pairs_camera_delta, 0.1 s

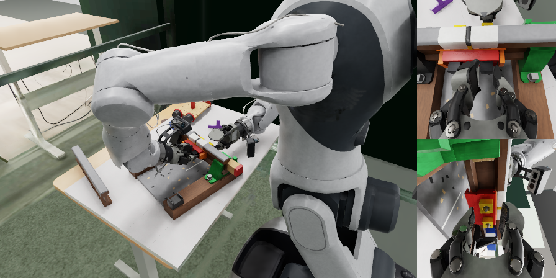R 18 18 988, -75 41 -52, -6 -82 -57, 42. L -59 57 934, 63 7 77, 66 46 -59, 20. Camera 698, 0 -80 -60

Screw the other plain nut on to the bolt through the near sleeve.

R: position x=-2 y=+3 z=-1 rotation rx=+6.9 ry=-3.4 rz=+4.6 grip=+1 | L: position x=+0 y=+0 z=+0 rotation rx=+0.0 ry=+0.0 rz=+0.1 grip=-20
